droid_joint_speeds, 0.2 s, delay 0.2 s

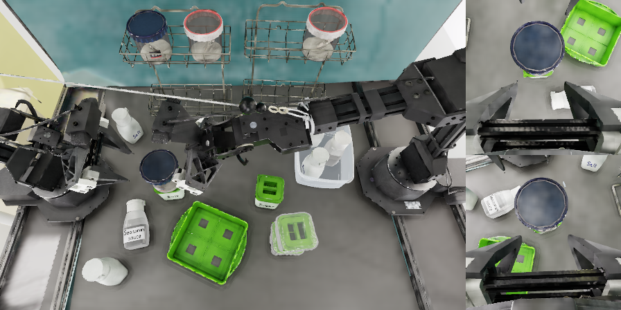R joints 7 19 -7 -16 42 26, -21 111 197, 11 62 -78, 98 -20 -2, 62. L joints -13 -53 56 12 51 -21, -20 238 199, 2 -62 -78, -100 -5 1, 63. Camera -258 -1 701, 45 0 -89, -2 -100 -1

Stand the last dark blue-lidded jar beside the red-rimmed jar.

[0.00, 0.05, -0.03, 0.00, -0.02, 0.00, 0.00, 0.03, 0.03, 0.02, -0.02, -0.08, 0.03, 0.00]
